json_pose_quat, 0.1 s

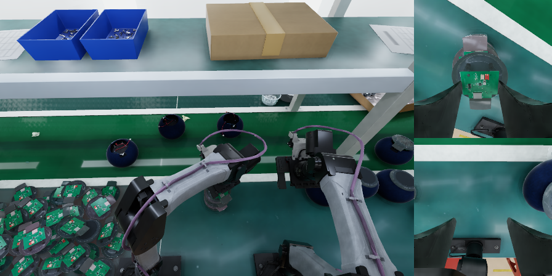R 219 -258 174, 43 0 -90, 1 -100 0, 86. L 229 -12 133, 37 20 -91, 49 -87 1, 57. Camera -83 44 799, 63 -2 -77, -3 -100 0
{"right": {"position": [0.219, -0.258, 0.174], "rotation": [0.000, -0.975, -0.004, -0.223], "gripper": 0.086}, "left": {"position": [0.229, -0.012, 0.133], "rotation": [0.049, -0.945, -0.248, -0.210], "gripper": 0.057}}

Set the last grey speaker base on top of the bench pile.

{"right": {"gripper": 0.087}, "left": {"position": [0.231, -0.005, 0.126], "rotation": [0.063, -0.945, -0.245, -0.207], "gripper": 0.043}}
